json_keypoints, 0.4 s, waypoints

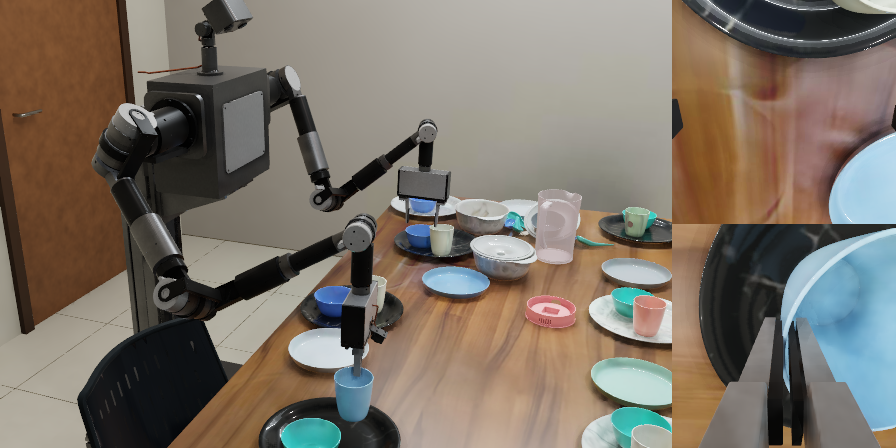R 552 -460 134, 0 -9 -100, 13 -99 9, 2. L 467 423 137, -2 0 -100, 100 0 -2, 82. Camera 946 -1679 907, -32 88 -34, 94 34 0
{"right": {"points": [551.9, -449.6, 253.5, 550.5, -449.4, 133.0, 553.3, -470.7, 134.9]}, "left": {"points": [469.9, 422.8, 256.8, 518.4, 423.6, 135.8, 416.5, 423.2, 137.9]}}

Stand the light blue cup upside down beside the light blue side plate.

{"right": {"points": [577.5, -363.3, 278.1, 582.0, -317.7, 166.8, 585.9, -336.5, 161.0]}, "left": {"points": [469.9, 421.0, 255.8, 518.4, 421.6, 134.8, 416.5, 421.2, 136.9]}}
